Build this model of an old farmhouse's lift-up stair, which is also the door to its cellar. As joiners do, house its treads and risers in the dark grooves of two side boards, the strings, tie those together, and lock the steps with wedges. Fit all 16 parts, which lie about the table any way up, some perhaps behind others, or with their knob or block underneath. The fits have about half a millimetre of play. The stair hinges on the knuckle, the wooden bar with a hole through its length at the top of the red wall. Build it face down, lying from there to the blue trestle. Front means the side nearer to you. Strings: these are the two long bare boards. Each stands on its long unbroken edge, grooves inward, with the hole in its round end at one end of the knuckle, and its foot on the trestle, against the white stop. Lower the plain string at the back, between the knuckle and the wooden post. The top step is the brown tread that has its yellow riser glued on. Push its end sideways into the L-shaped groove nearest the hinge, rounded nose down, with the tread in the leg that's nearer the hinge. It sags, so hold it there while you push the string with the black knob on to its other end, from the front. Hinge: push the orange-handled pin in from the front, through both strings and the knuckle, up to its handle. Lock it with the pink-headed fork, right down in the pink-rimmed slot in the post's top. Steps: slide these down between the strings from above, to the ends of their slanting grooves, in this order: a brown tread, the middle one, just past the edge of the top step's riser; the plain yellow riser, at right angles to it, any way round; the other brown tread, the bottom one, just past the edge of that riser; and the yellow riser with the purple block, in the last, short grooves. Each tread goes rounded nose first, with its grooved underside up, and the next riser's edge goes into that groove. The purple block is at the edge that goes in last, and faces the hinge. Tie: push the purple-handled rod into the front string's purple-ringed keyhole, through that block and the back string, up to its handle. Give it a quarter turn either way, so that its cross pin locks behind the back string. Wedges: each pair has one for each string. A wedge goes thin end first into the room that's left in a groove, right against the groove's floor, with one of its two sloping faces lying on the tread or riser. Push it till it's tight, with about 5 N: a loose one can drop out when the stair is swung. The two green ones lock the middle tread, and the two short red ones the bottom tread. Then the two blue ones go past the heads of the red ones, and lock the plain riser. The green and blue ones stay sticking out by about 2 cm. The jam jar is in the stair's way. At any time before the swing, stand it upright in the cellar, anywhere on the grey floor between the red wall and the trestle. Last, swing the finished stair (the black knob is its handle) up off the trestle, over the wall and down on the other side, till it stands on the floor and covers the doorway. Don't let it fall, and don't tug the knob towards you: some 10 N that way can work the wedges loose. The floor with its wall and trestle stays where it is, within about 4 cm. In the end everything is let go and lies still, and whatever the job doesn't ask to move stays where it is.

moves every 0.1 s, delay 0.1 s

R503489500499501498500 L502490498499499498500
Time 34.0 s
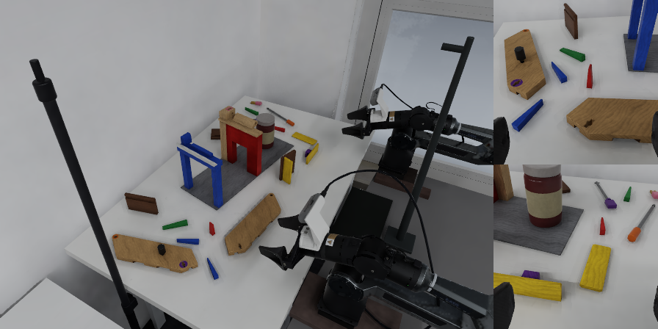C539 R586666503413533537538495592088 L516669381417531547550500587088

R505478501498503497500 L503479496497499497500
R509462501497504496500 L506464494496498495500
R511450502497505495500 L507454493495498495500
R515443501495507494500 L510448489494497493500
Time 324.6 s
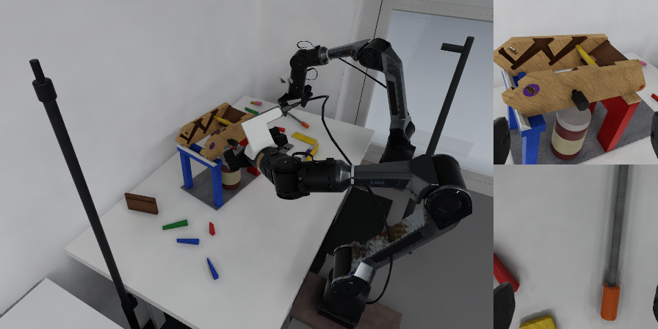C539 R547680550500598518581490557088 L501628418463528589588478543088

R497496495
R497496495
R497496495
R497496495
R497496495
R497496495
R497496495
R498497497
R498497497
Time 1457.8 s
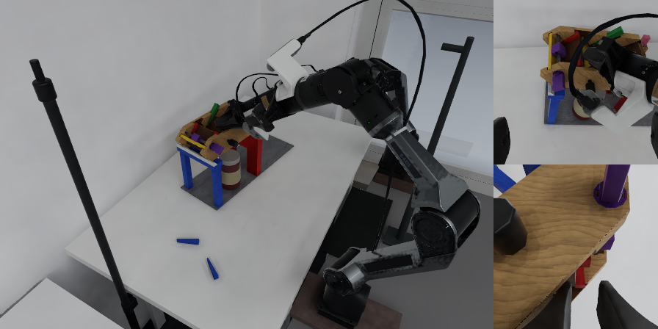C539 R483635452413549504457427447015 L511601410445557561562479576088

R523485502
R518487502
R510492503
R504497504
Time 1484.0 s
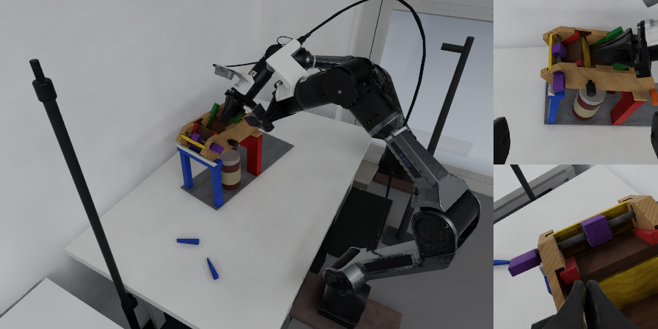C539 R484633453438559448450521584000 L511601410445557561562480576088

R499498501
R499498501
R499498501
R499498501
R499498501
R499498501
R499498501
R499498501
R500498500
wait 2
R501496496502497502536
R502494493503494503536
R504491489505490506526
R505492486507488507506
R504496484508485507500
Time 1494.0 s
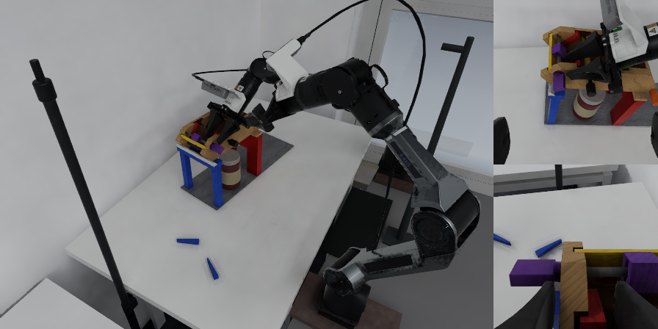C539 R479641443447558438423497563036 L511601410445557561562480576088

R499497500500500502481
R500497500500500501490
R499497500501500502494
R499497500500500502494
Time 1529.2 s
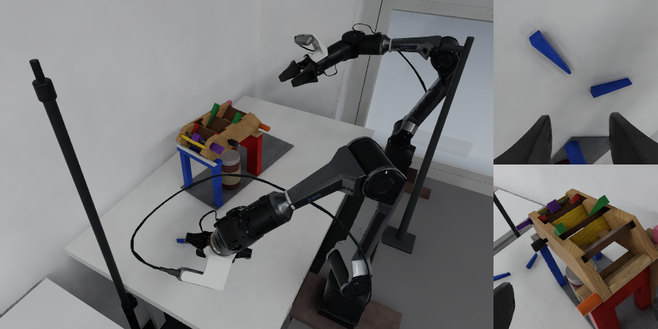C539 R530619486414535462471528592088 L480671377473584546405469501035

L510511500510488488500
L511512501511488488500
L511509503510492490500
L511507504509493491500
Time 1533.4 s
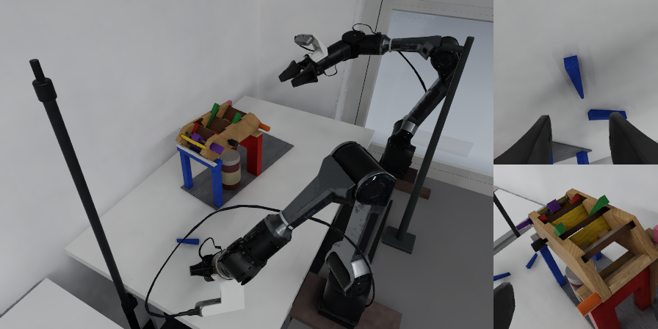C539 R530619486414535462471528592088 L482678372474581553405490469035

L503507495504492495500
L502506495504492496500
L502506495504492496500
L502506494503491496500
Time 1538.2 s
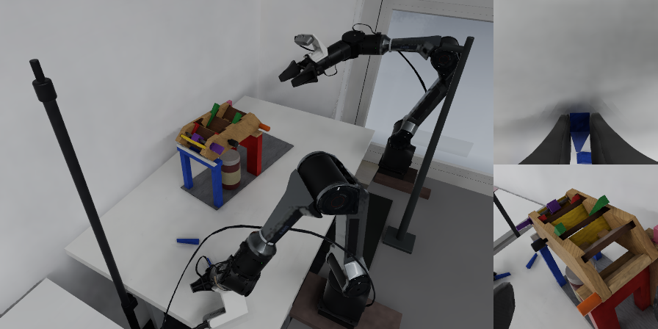C539 R530619486414535462471528592088 L478693376473580553411500455011

L500478501
L498475501
L496480501
L495487500
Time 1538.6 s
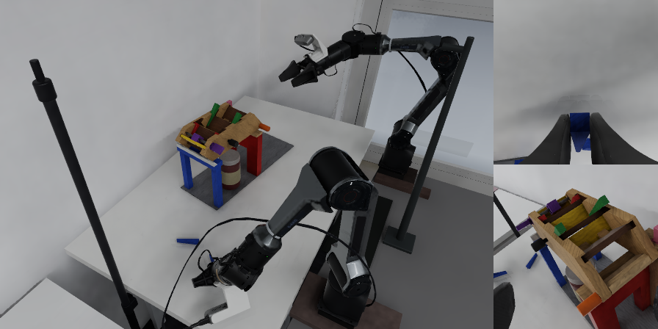C539 R530619486414535462471528592088 L480688376474580553410501456011

L494493500
L493495499
L493495499
L493495499
L493495499
L493495499
L493495499
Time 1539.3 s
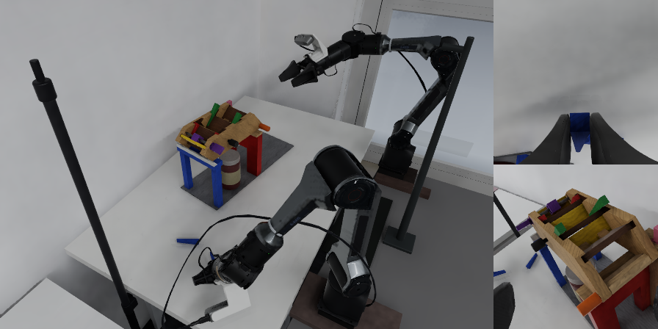C539 R530619486414535462471527592088 L480687376474580554410501456011

L494495499
L496497500
L497498500
L498499500
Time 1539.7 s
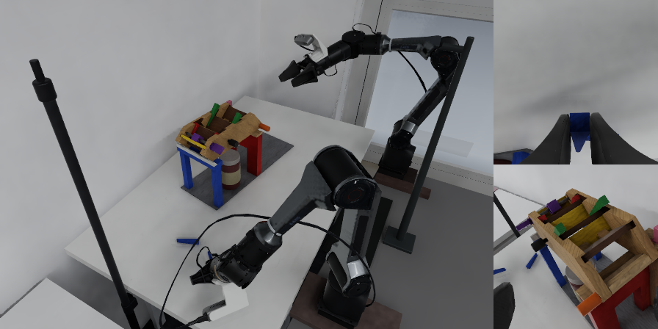C539 R530619486414535462471527592088 L479686376473580554411500455011

L498499500
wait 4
R490501498503499499500 L494496502499503503490
R479503496507498499500 L489492504497506506490
R466506493510496498500 L484489507495510510490
R458511490512496497500 L483487508494513512490
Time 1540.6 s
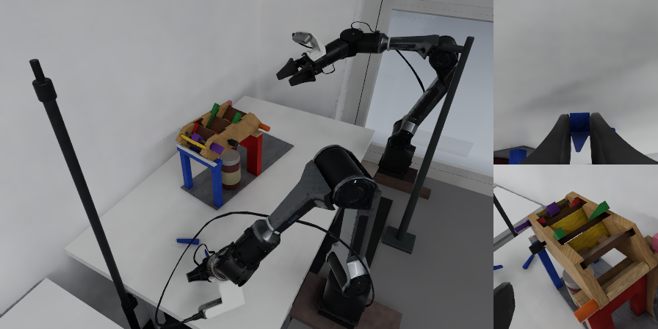C539 R526618485415536462468521592088 L476684378472580554409496459011

R466510493510497497500 L487490506494512510490
R466509491510498499500 L486489505494511510490
R466507489510498500500 L487489506494511510490
R466505489510498501500 L487489506494510510490
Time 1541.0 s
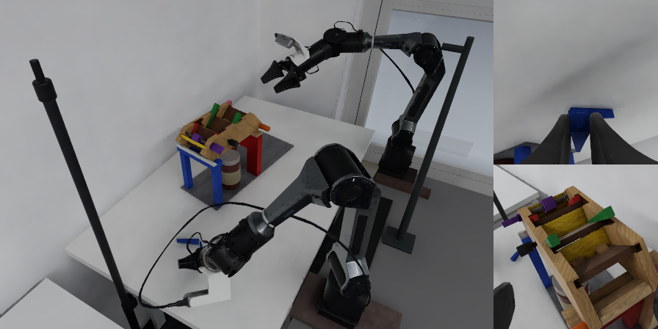C539 R516621482418542462464513592088 L472681380470579553406486469011

R473504491508499501500 L489492504495508509490
R478502493507500502500 L490492503495507508490
R481500494506500502500 L490492503495507508490
R483498495506501503500 L490492502496506508490
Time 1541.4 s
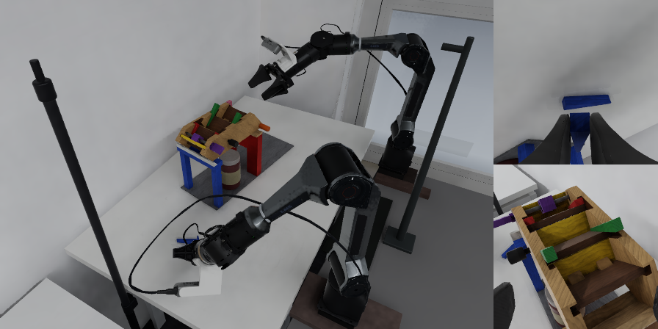C539 R508623478420546462460506591088 L470678383470579553405478478011

R486498496505501503500 L491493501496505507490
R488497498505501503500 L492494501496504506490
R489495498505501503500 L492494501496504506490
R490494498504502503500 L492494500496503506490
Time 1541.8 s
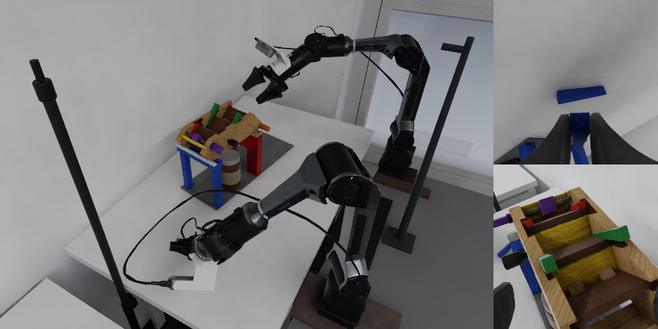C539 R503625476420547462458502591088 L468676385469579554405473484011

R490494498504502504500 L492494500497503506490
R491494499504502504500 L492494499497503506490
R493493501504502504500 L493496498497502505490
R495492503503502504500 L494497498497501504490
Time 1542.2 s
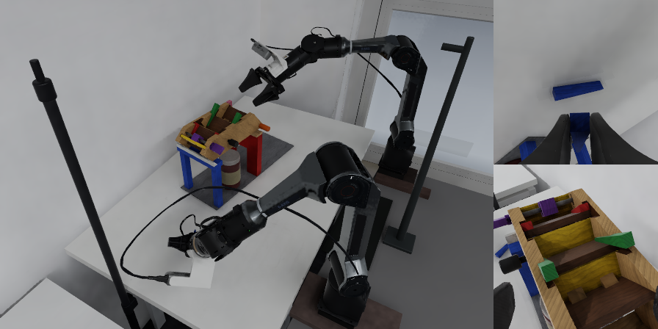C539 R501625474421548462457501590088 L468676385468578554405471487011

R497492503503503504500 L495498498498501503490
R497492503502503504500 L495498497498500503490
R497492503502503504500 L496498497498500503490
R498492503502502503500 L496498497498500503490
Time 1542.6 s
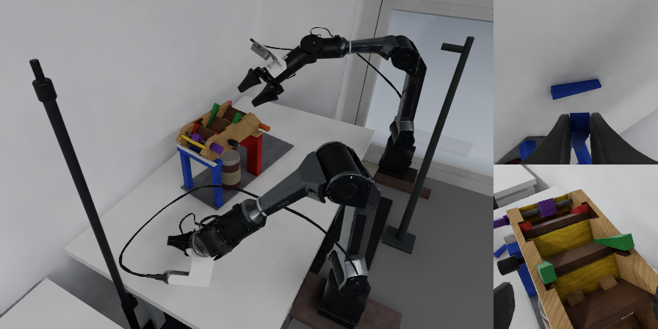C539 R501625474420547462457500590088 L467675385468578554405470488011

R498492503502502503500 L496498497498500503490
R498492503502502503500 L496499497498500503490
R498493502502502503500 L496499497498500503490
R499493502502502503500 L496499497498500503490
R499493502502502503500 L496499497498500503490
R499493502502502503500 L496498497498500503490
R499493502502502503500 L496499497498499502490
R499493502502502503500 L496499497
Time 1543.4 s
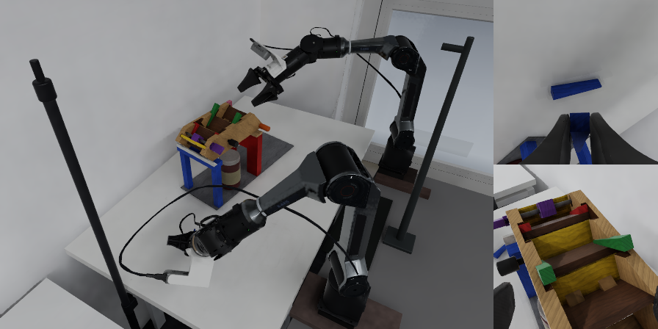C539 R501625474420547462457500590088 L467675386468578554405469489011

R499493503502502503500 L496499497
R499494502502502502500 L496498497498499503490
R500495501 L496498497498499502490
R501495500 L496499496498499502490
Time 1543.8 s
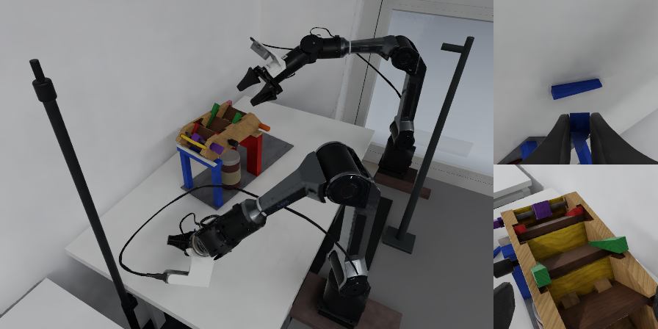C539 R500625475419547464459498591088 L467675386468578554405469489011

R501494500 L496499496498499502490
R501494501 L496498496498499503490
R501493501 L495498496498499503490
R500493501 L496498496499499502490
R501493501 L496498496
R501493501 L496498496499499502490
R500493501 L496498496499499502490
R500493501 L496498496499499502490
R501493501 L495498496499499502490
R501493501 L496498496499499502490
R500493501 L496499497
R501493501 L497499497
R501493501 L497499497
R501493501 L497499497
R501493501 L497499497
R500493501 L496499497
R500494501 L497499497
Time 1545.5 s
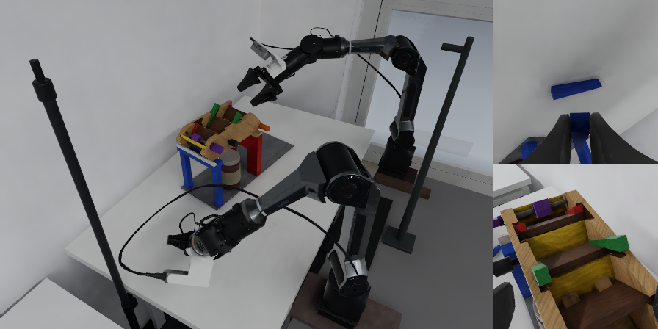C539 R500625475419547465459498591088 L467675386468578553406469489011

R500495501 L497499497
R500496500 L497499497
R500496500 L497499498
R500496500 L497499498
R500496501 L497499498
R500496500 L497499498
R500497500 L497499498
R500497500 L497499498
R500497501 L498499498
R500497501 L498499499
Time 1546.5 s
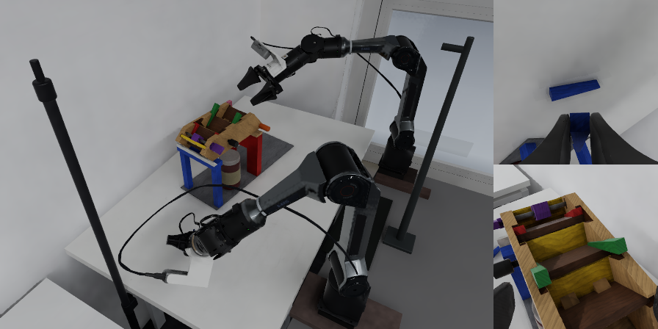C539 R500624475419547465459498591088 L467675385467578553406468489011

R500498500
R500497500
R500498500
R500498500
R500498500
R500498500
R491498494503499502500 L494492506497505506490
R482500486505497503500 L487484512495510511490
R483502488505498503500 L482477518493514515490
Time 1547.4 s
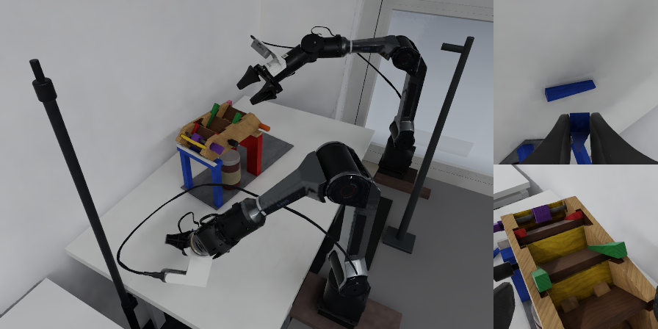C539 R498622473418545465458494591088 L465673386465578552407463492011

R489507494 L482475522492517516490
R494508500 L484474523492517517490
R496506503 L485474523492517517490
R497505503 L485473524492517518490
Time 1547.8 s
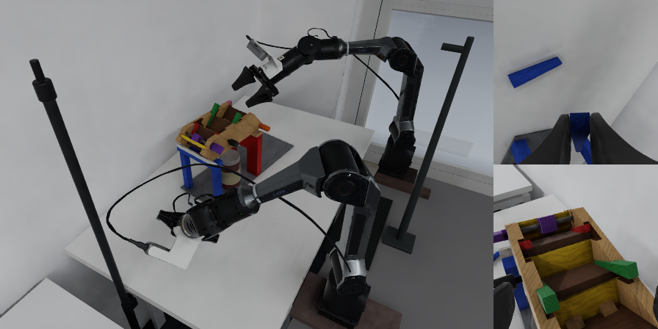C539 R497623470418545465457492590088 L460666392462575553414450509011

R497505503 L485471525492517519490
R497505502 L487469526492517519490
R497505503 L487468527492516519490
R497505503 L489467527492515519490
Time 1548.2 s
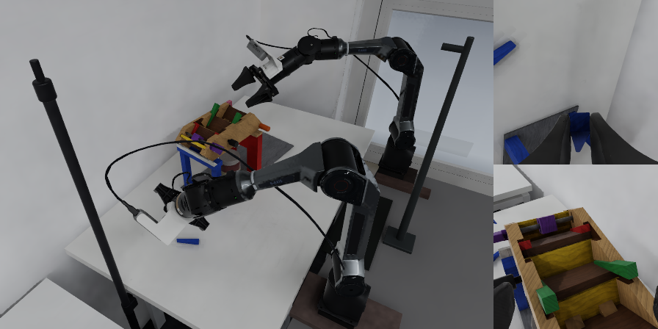C539 R496623470418545465457492590088 L457657402459571556430435530011

R497505502 L489465528492515520490
R497505502 L490464528493515521490
R497505503 L491462528493515522490
R497505503 L493461528493514522490
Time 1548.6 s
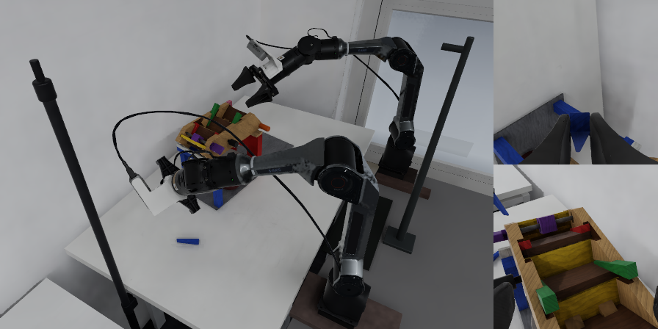C539 R496623470418545465457492590088 L455649410456568559447428544011

R497505502 L493459529494513522490
R497505502 L494469519496508517490
R497505503 L495467519496508518490
R497505502 L496464521496509519490
